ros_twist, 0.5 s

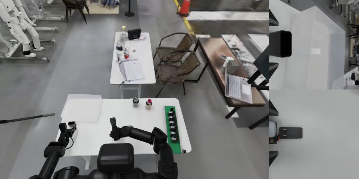R 428 61 46, 33 9 -94, 24 -97 0, 64. L 503 468 58, 85 7 -52, 8 -100 -1, 69. Camera -62 -56 1307, 62 -4 -78, -3 -100 3

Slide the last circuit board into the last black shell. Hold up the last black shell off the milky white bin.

right_twist: {linear: {x: 0.001, y: 0.001, z: -0.011}, angular: {x: 0.00, y: -0.01, z: 0.01}}
right_gripper: {position: 0.063}
left_twist: {linear: {x: 0.018, y: 0.003, z: -0.048}, angular: {x: 0.00, y: 0.00, z: 0.00}}
left_gripper: {position: 0.070}
